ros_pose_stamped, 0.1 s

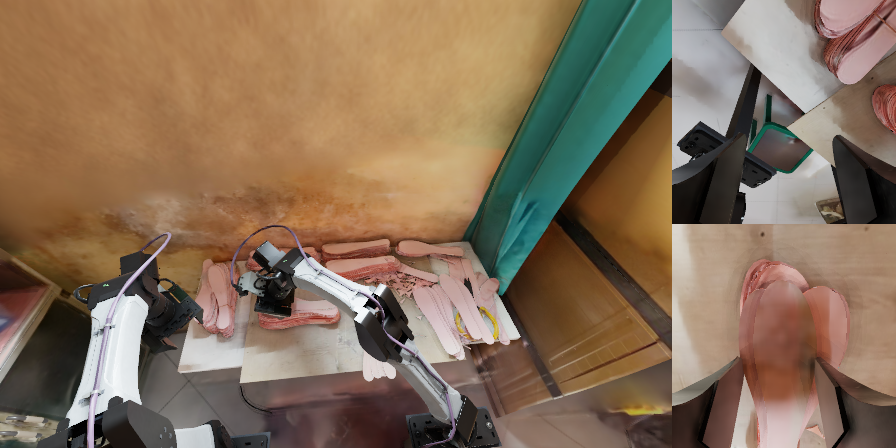R 333 147 68, 0 48 -88, 100 -4 -2, 57. L 242 360 167, 18 15 -97, 73 -68 3, 70. Camera -52 -11 834, 68 -4 -74, -9 -100 -3
right_pose: {position: {x: 0.3331, y: 0.1472, z: 0.0681}, orientation: {x: -0.699, y: -0.672, z: -0.169, w: 0.177}}
right_gripper: {position: 0.0574}
left_pose: {position: {x: 0.2417, y: 0.3602, z: 0.1675}, orientation: {x: -0.909, y: -0.399, z: -0.113, w: 0.031}}
left_gripper: {position: 0.0702}

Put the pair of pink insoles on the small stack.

right_pose: {position: {x: 0.3325, y: 0.1472, z: 0.0686}, orientation: {x: -0.700, y: -0.672, z: -0.166, w: 0.177}}
right_gripper: {position: 0.0170}
left_pose: {position: {x: 0.2417, y: 0.3602, z: 0.1675}, orientation: {x: -0.909, y: -0.399, z: -0.113, w: 0.032}}
